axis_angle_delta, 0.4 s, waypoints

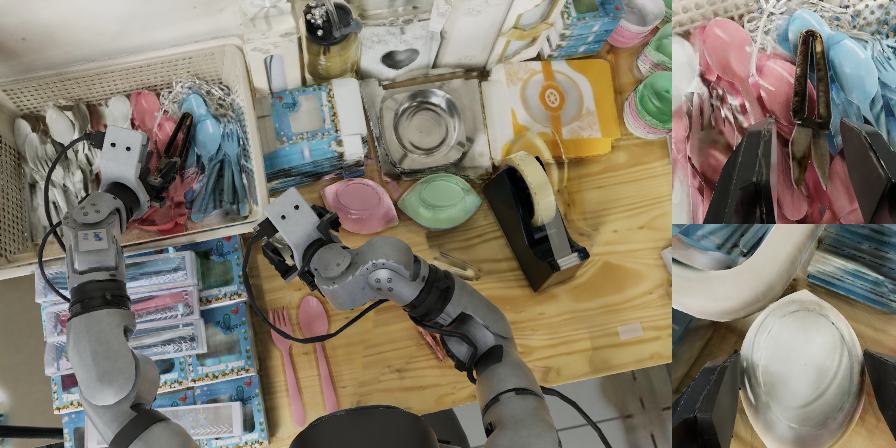R 342 44 31, 60 33 -73, 48 -87 0, 69. L 464 199 51, 68 -40 -62, -45 -89 7, 35. Camera 106 23 907, 25 -5 -97, -18 -98 0

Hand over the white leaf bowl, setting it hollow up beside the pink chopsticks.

right position: -2.4 -4.3 6.1; rotation: 0.98 -0.11 0.16 11.6; gripper: 6.3
left position: -2.8 -2.1 7.5; rotation: -0.86 -0.19 -0.48 14.9; gripper: 3.6
